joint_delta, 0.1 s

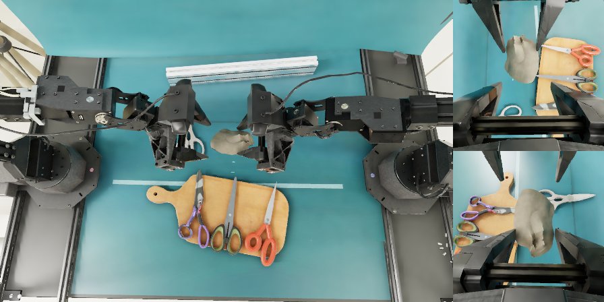R joints -6 -8 27 11 27 -13, 33 -21 219, 0 71 -70, 100 -1 -1, 53. L joints 6 -17 30 -11 32 15, 26 55 244, -3 -71 -70, -100 4 0, 68. Camera -168 2 806, 29 1 -96, 2 -100 -1

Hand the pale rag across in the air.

R500500500500500500460 L499505490498495499500
